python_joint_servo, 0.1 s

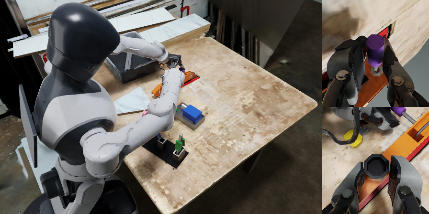R joints 3 -102 -15 -38 9 -1 23, 607 220 106, 50 66 -56, 78 -63 -4, 29. L joints 167 69 -116 -38 -152 18 -17, 713 298 47, 66 -26 -70, 74 8 67, 17. Camera -51 -719 1037, 35 59 -73, 86 -51 0
right.servo_j([0.058, -1.783, -0.260, -0.658, 0.153, -0.016, 0.403])
right.gripper.move(0.029)
left.servo_j([2.911, 1.200, -2.026, -0.668, -2.648, 0.310, -0.296])
left.gripper.move(0.017)

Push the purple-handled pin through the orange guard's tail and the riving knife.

right.gripper.move(0.000)
left.servo_j([2.907, 1.209, -2.032, -0.673, -2.656, 0.310, -0.283])
left.gripper.move(0.000)
